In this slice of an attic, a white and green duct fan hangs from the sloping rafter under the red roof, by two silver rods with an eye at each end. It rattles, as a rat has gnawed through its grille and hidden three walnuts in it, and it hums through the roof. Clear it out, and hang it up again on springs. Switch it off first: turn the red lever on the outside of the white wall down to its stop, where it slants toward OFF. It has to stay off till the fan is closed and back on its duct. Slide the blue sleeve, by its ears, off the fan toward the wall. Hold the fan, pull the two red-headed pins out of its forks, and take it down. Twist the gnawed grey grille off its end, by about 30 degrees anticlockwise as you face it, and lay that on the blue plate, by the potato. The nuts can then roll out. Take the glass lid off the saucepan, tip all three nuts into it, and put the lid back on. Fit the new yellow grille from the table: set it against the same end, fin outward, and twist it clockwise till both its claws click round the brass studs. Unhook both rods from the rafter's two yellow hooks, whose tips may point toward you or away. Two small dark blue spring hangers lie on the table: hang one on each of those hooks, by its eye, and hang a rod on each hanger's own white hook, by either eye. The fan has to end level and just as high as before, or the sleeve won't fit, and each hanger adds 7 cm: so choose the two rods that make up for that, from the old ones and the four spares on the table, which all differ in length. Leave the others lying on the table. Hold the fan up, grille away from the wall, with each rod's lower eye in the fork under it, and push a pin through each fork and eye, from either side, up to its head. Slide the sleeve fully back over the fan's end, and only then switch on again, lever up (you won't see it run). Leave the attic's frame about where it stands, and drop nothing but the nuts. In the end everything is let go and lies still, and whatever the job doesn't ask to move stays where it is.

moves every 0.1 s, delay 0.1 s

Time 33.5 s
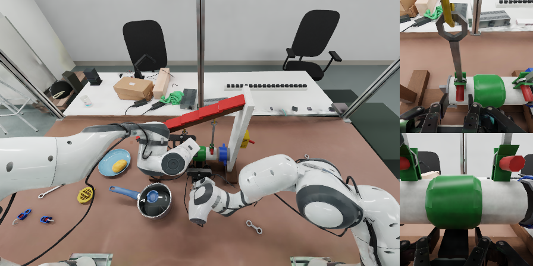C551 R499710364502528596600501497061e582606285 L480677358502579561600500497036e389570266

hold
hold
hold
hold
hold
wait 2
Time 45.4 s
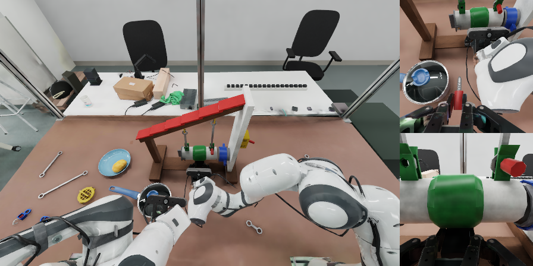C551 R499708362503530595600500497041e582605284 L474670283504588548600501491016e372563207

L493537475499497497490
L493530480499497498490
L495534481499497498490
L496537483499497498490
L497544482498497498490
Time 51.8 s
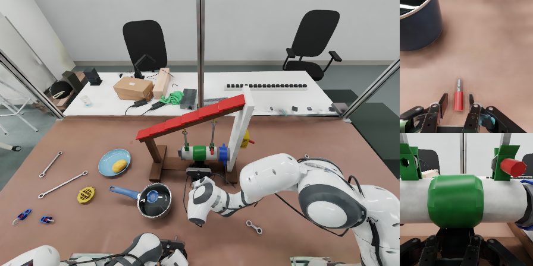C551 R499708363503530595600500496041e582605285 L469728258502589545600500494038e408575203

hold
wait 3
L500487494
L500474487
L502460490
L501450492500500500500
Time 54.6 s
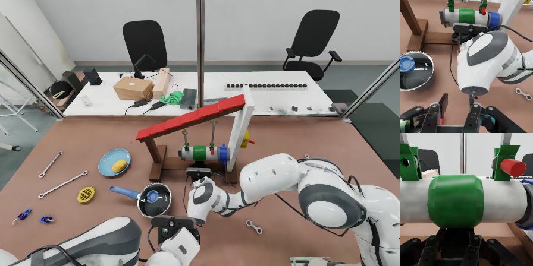C551 R499708363503530595600500496041e582605285 L486666272512585552599490493038e373564204

L494484524500497504500
L496486528500497504500
L498488533500497504500
L501486539500497504500
L498493533500498505500
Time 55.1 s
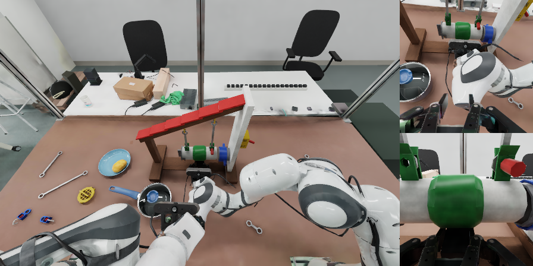C551 R499708363503530595600500496041e582605285 L490655280514583554599487494038e374564205

L501495536499498505500
L504498539499498505500
L507498545499498505500
L505503537498498505500
L507507539497498504500
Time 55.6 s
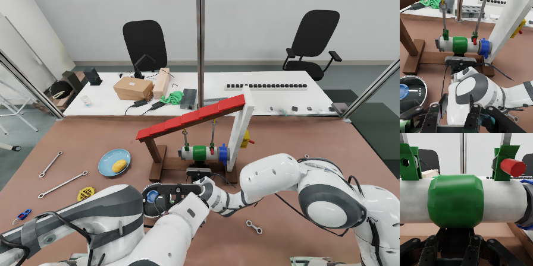C551 R499708363503530595600500497041e582605285 L493647292515581557599486494038e377563209

L508509542498499504500
L510509548499499504500
L508511538498498504500
L510517539498498503500
L511521541498498502500
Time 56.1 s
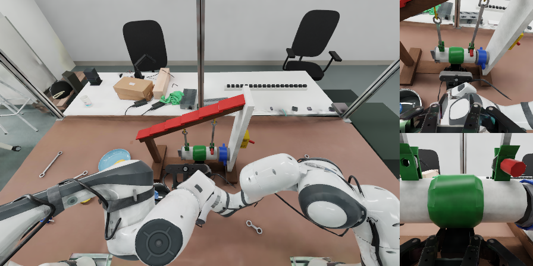C551 R499708363503530595600500496041e582605285 L498643305515580557599486494038e382561219

L512524547499497502500
L510523537498497501500
L511529538497496501500
L511534540497496501500
L511538544498496501500
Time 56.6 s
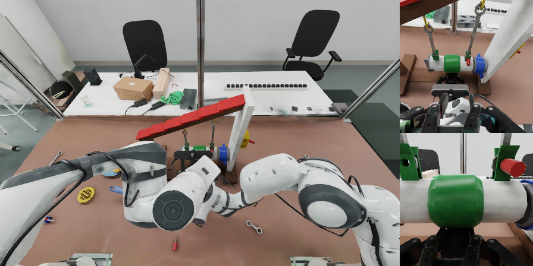C551 R499708363503530595600500496041e582605285 L502645317516579559599486493038e386561233

L508535534498497501500
L508539536498497501500
L508541539499496501500
L508543543500496500500
L507540533499496501500
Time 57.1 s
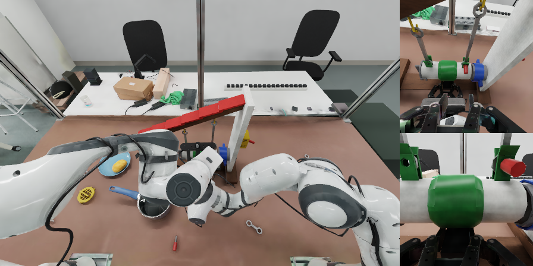C551 R499708363503530595600500496041e582605285 L506651330517578560598484494038e389564249

L509543533498497501500
L510545535499497501500
L511547541500497501500
L509543532500497501500
L510545531500497501500
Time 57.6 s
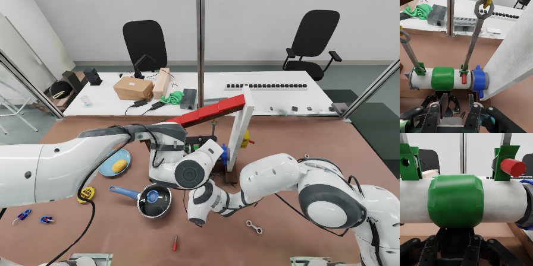C551 R499708363503530595600500496041e582605285 L509658342518578560598482494038e392569262

L510544528500497501500
L509542527501497501500
L508540524
L506540521
L505539517
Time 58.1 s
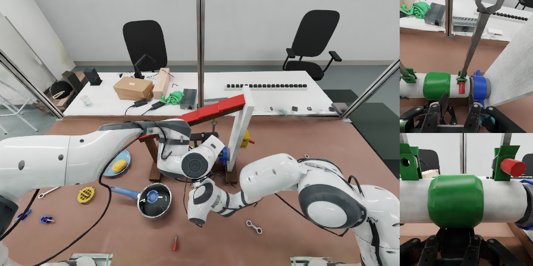C551 R499708363503530595600500497041e582605285 L512664351518578561598481495038e395575270

L504538514
L503537511
L503535510
L503535509
L502535509
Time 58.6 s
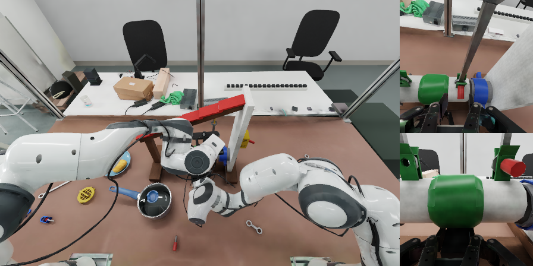C551 R499708363503530595600500497041e582605285 L513668355518578560598481496038e397578274

L502535509
L501533507
L501531505
L501529504
L501528503
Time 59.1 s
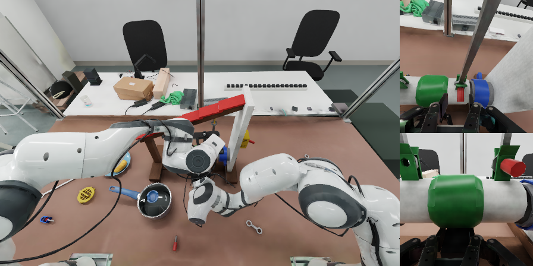C551 R499708363503530595600500497041e582605285 L514670356518578560598481496038e398580276

L501528503
L500528502
L500529502
L500529503
L500529503
L500529503
L500529503
L500529503
L500527502
L500520501
L500510502
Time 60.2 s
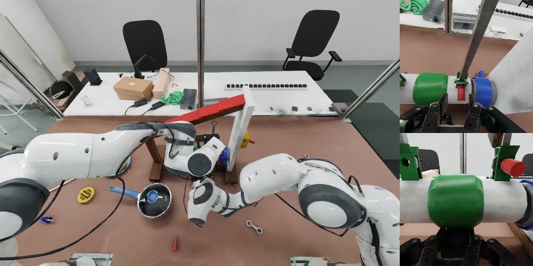C551 R499708363503530595600500497041e582605285 L514675356517578561598482497038e399582277

L498501503
L497496503
L497496502
L496497501
L496498500
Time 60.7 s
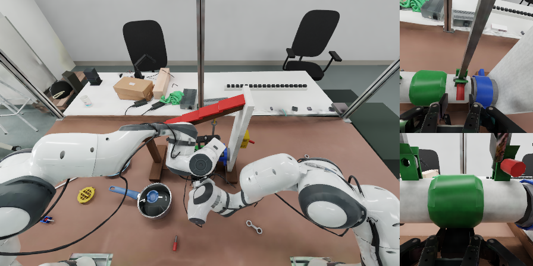C551 R499708363503530595600500497041e582605285 L515677357517578560598481497038e400583279

L496498500
L496498500
L496498500
L496498500
L497498500
L498498500
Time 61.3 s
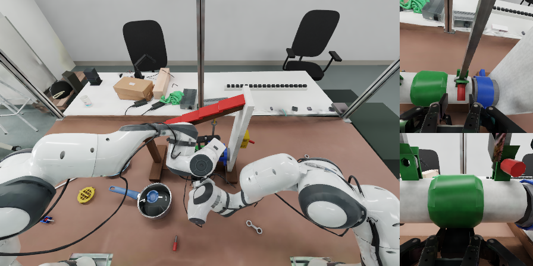C551 R499708363503530595600500497041e582605285 L515677357516578561598482497038e401583279

L498498499
R499500498500502500490 L500500503499499501500
R498500496500504499490 L502503506
R498501496500504499490 L503506508
R499502497500504499490 L504510508498499500500
R499504498500503499490 L504512507
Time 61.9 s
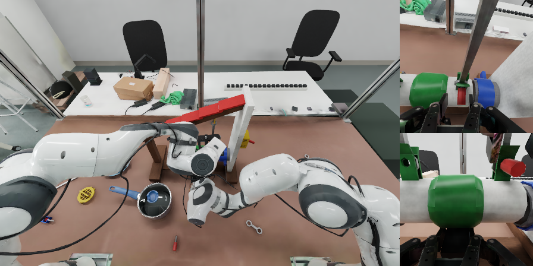C551 R499707362504529596600500496041e582605285 L514677358514578561599483498038e401584279

R500505499499503499490 L504512507
R500505499499503499490 L504511507
R500505499499503499490 L504510507
R500505499499503499490 L503507503
R500505499499503499490 L503505500
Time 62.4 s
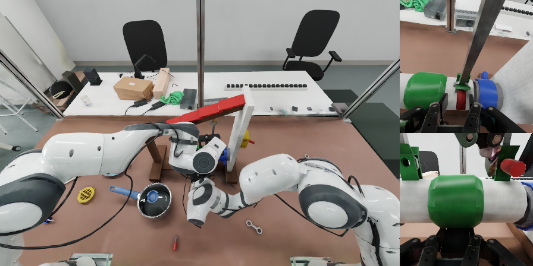C551 R499707362504529596600500496041e582605284 L515681360514579560599483500038e402586281

R500505499499503499490 L503503499
R499505499500503499490 L502501499
R497503500
R496503501
R496502502
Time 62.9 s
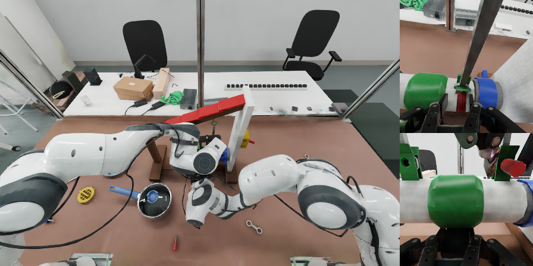C551 R499708361506529595600500493041e582605284 L516681360514579560599483499038e403587281

R497502503
R498501503
R498501503
R498502503
R498502502
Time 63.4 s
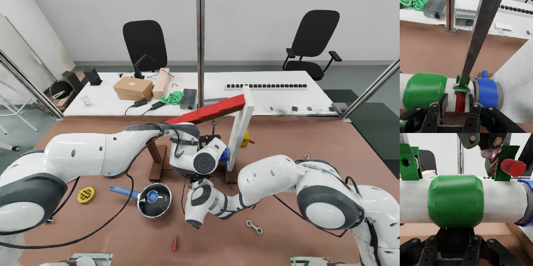C551 R499708361507529595600500493041e581606284 L515681360514579560599483499038e403587281

R499502502
R499501501
R499501501
R499501501
R499501501
R499501501
R499501501
R499501502
R499501502
hold
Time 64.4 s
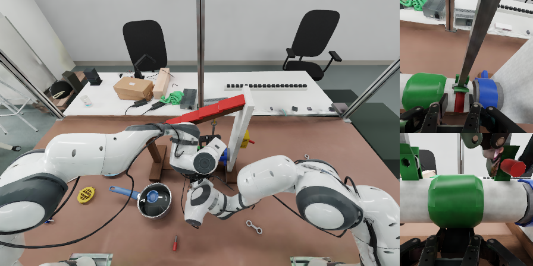C551 R499708361507529595600499493041e581606284 L515682360514579560599483499038e403587281

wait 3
Re500500500
R499502501e500501501
R498502501e499502501
R498502501e499502501
R498502501
hold
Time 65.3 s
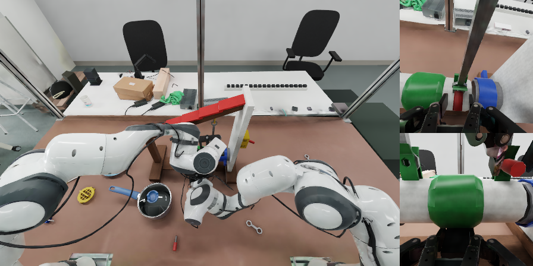C551 R498709362507529595600499492041e580607284 L516682360514579560599483499038e403587281

hold
hold
hold
L500500500500500500463
L500500500500500500463
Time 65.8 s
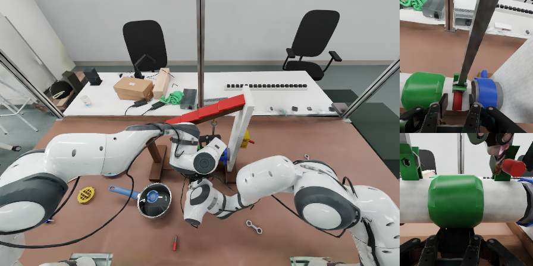C551 R498709362508529595600499492041e580607284 L516682360514579560599483499037e403587281

L500500500500500500464
L500500500500500500481
L500500500500500500485
L500500500500500500485
L500500500500500500485
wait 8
L500500494
L500500488
L499499481
L499499475
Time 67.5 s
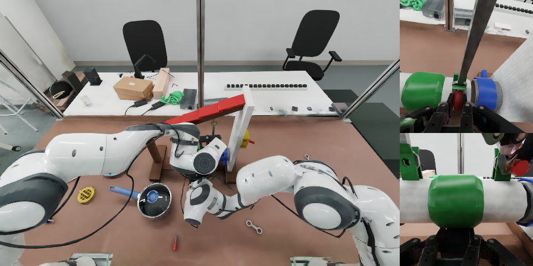C551 R498709362508529595600499492041e580607284 L516682360514579560599483499016e403587281

R498499500 L497498466
R498498500 L497496458
R498496500 L490484452
R498496500 L483473451500498501490
R498496500 L477464454
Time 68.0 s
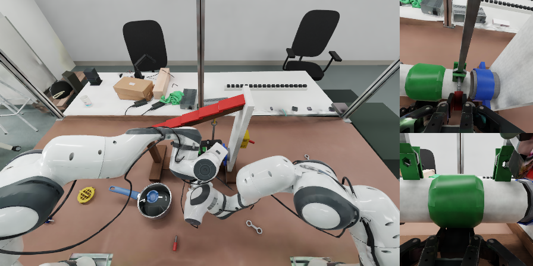C551 R498710362508529595600499492041e580608284 L517682352515579559599484497016e402584279

R499497499 L467458459499496502490
L459458463499495503490
L454459464499496504490
L458471472499496505490
L458474470499497505490
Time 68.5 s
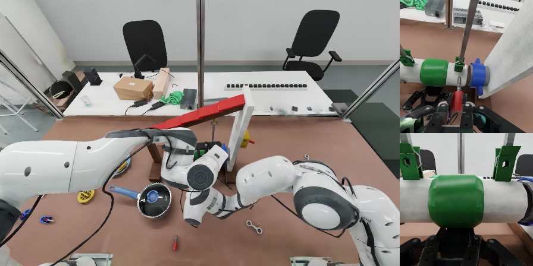C551 R498709362508529595600499492041e580608284 L513668340516580558598482497016e397574268

L458476467499497505490
L457473464498497505490
L462478470499497504490
L459480468500497504490
L457484464500497504490
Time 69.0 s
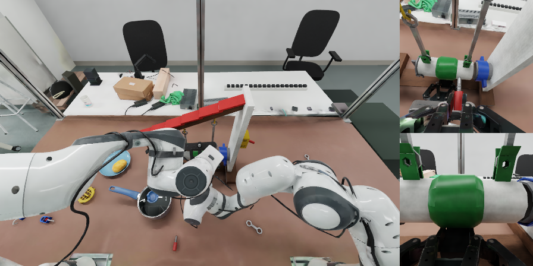C551 R498709362507529595600499492041e580608284 L506658332514581557599485498016e391567255

L453486459499497505490
L458490468500497504490
R502499500 L455494468501497504490
L453499465501497504490
L450504460500497504490
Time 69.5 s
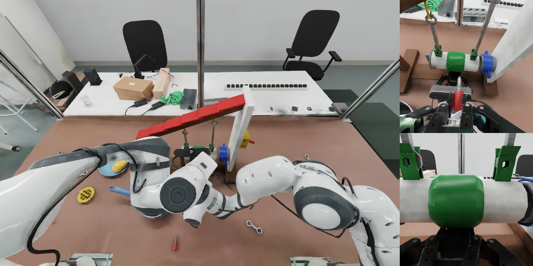C551 R497709362507529595600499493041e580608284 L498653320512583555599488497016e386562238

L456503468501496503490
L456505468502496503490
L455508468501496502490
L453513464500497502490
L458511472500497502490
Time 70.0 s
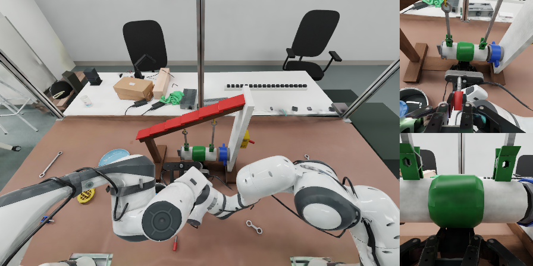C551 R498709362507529595600499493041e580607284 L489655308509584554600491497016e382561223

L456513472501496502490
L456515471500496502490
L455519468500496501490
L460515475500496501490
L460519477500496501490
